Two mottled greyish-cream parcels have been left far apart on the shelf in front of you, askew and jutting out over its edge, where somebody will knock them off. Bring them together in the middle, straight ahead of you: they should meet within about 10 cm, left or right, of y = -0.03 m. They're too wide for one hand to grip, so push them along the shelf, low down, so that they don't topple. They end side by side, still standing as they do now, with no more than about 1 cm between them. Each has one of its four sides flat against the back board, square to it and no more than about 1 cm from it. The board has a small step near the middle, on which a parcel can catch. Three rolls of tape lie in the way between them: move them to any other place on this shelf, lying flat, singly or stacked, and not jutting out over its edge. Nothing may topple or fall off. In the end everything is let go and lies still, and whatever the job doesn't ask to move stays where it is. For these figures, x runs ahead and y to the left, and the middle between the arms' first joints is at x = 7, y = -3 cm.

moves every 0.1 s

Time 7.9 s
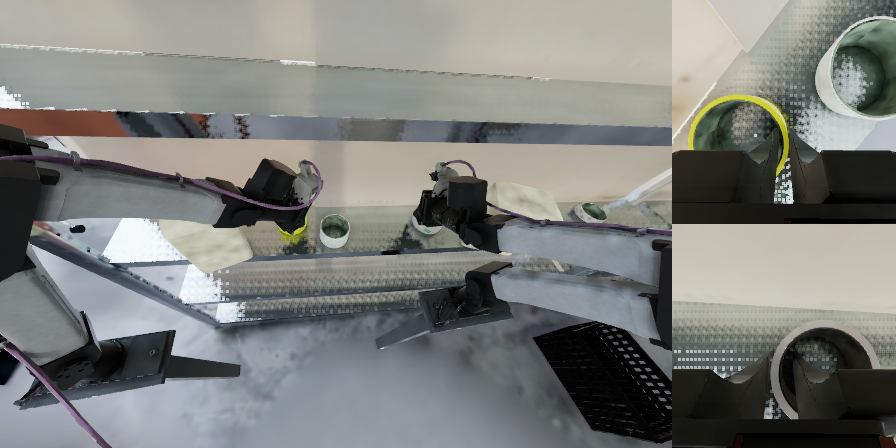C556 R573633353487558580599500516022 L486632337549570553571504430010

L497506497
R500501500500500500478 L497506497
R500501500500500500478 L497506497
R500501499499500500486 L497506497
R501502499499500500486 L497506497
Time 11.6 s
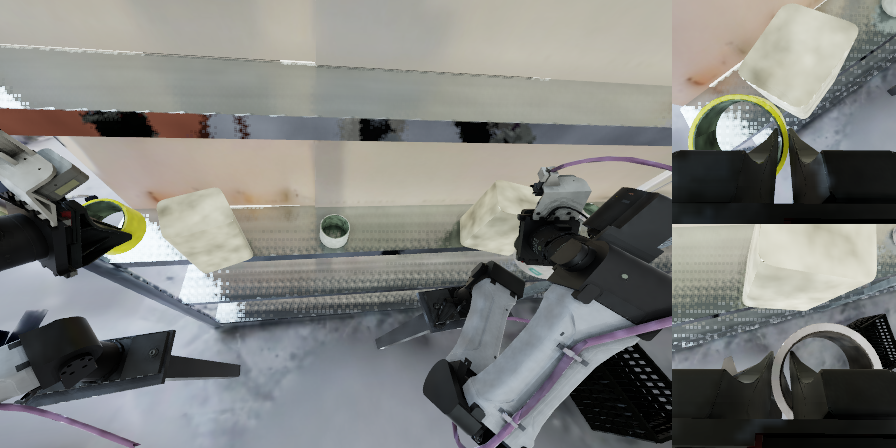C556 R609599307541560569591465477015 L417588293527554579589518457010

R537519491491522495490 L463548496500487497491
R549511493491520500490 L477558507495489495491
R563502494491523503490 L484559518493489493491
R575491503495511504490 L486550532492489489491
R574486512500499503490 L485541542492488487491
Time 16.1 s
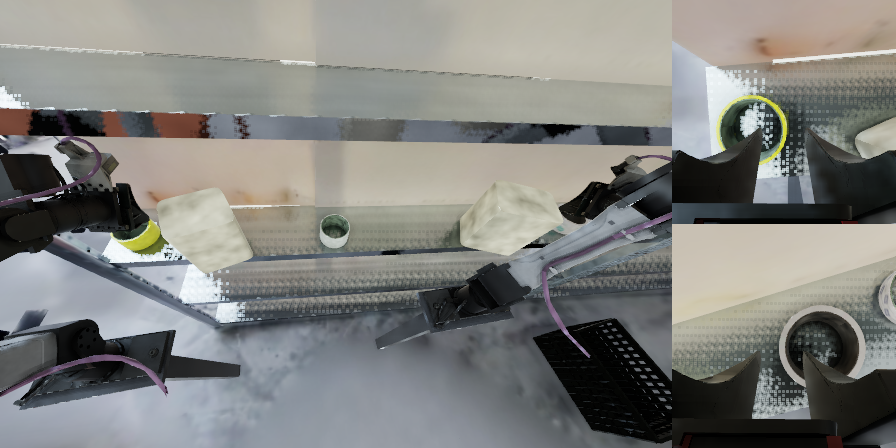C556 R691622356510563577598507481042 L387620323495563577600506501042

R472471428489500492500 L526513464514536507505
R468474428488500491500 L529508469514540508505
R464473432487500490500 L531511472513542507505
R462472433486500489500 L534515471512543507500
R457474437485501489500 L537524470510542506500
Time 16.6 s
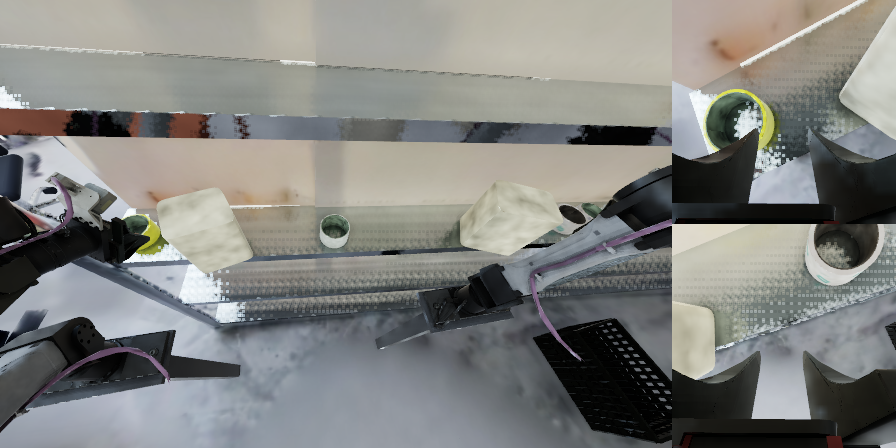C556 R675614327513573567597504476042 L394620313522549584591519464048

R453477439484501490500 L539529469510541504500
R444481448484500492500 L544530471510540503505
R437485455484500494500 L548528474510540502505
R429493473486499498500 L550522482507537500500
R424500486488499500500 L549517486503534499500
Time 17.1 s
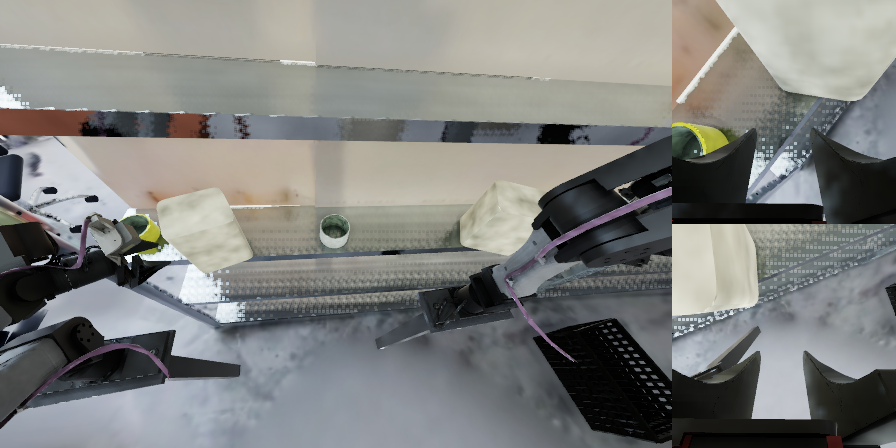C556 R648607310516583554597498474042 L407629305555546570566527430053

R423505499491498502500 L542512492502527499500
R423507507494497503500 L533509495501520499500
R425506510497495504500 L519505496500511499500
R425507510499494505500 L509504494499504498500
R431508509502492505500 L503501495
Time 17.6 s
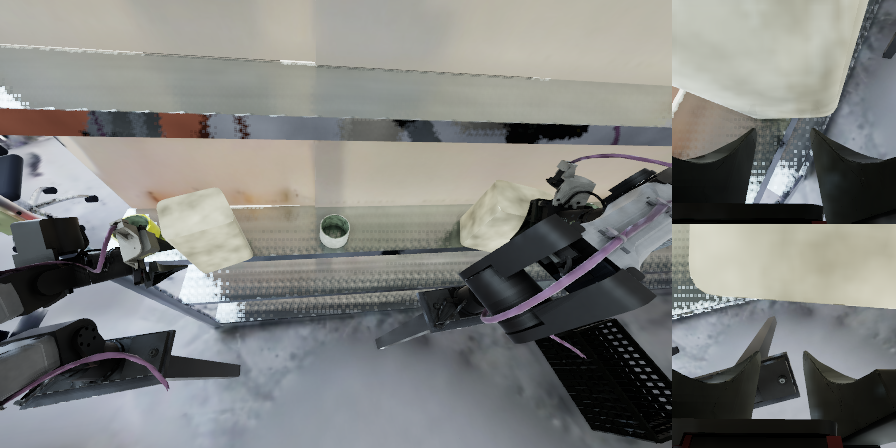C556 R615608315506584554600499490042 L416632305566546559552528419053

R436509507504492506500 L503502495
R443513504504492508500 L504503495
R449515502504491509500 L505503494499502498500
R458520504503491508500 L504503494499502498500
R462525505502490507500 L504503495
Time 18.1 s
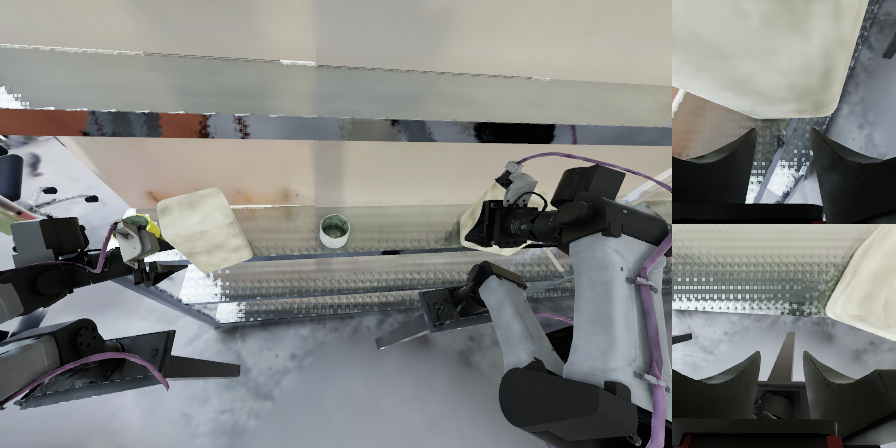C556 R591613320482578560598508518042 L416632305566546559552528419053

R464533510499490505500 L504503495
R466539514497491504500 L504503494
R462537519497492502500 L504503495
R459534522497492500500 L503503495
R447512530502492499500 L502503496
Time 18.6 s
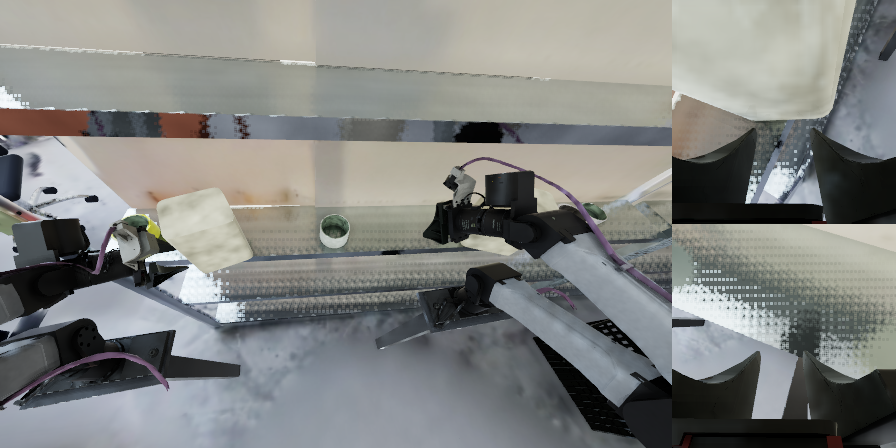C556 R569624330460574555588514546042 L417632304568545558552527419053

R439493536507493500500 L501502498
R433486534509495500500
R430480534512496501500
R427480529512497501500
R426480525513497500500
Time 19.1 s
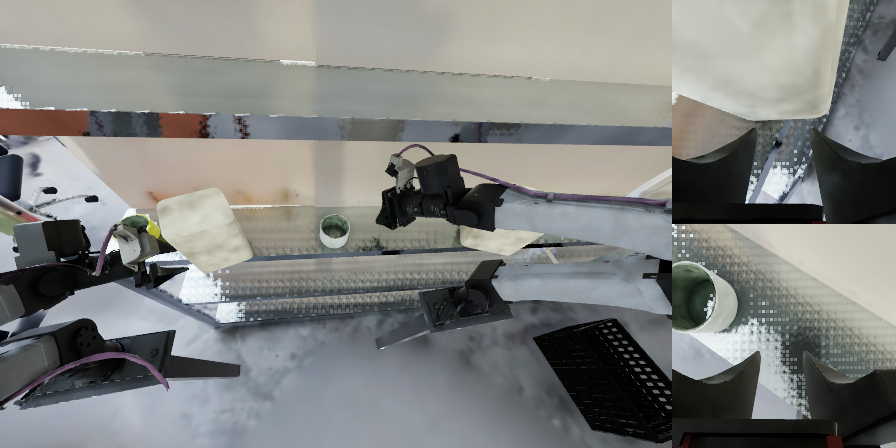C556 R536624339448569551577511563042 L417632304568545558551527418053

R427480520513497499500
R428481517513497498500
R449489511509498496500
R468497506505498495500
R487496505504500497500
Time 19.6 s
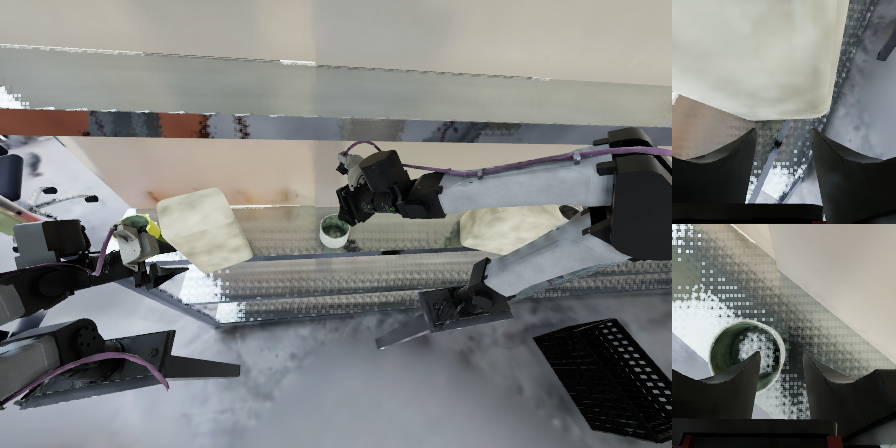C556 R513625340446568549570504571042 L417632304568545558551527418053

R494492506505501498500
R497487507505502500500
R498487507505502500500
R498487507505502500500
R498487507505502500500
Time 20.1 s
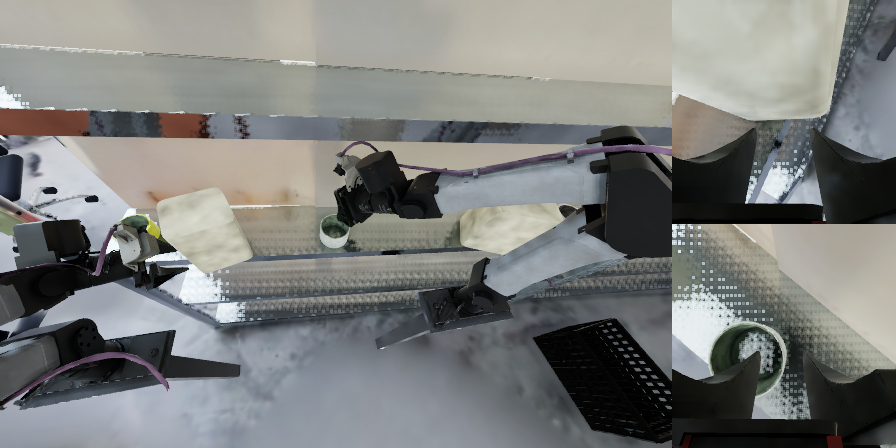C556 R512625340447569549570503571042 L417632304568545558551527418053

R498489506504501500500
R499492504503501500500
R500495502
R500496501
R500497500
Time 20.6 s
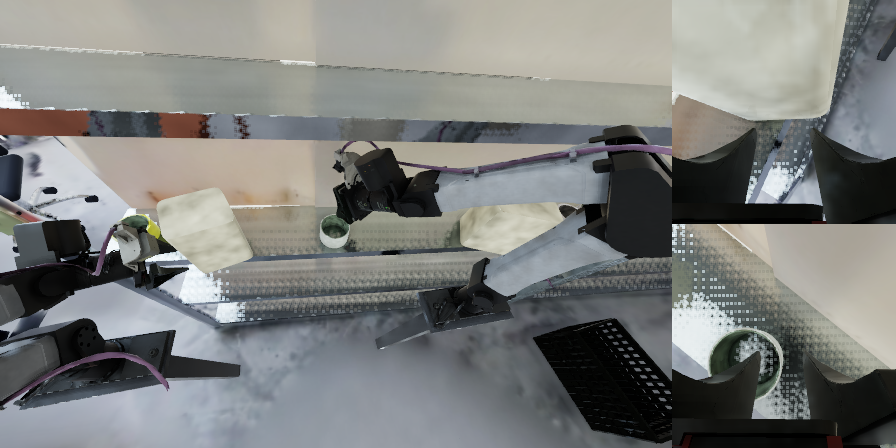C556 R512623342448567553572501570042 L417632304568545558551527418053

R499497500
R499497500
R499497500
R499497500
R499497500
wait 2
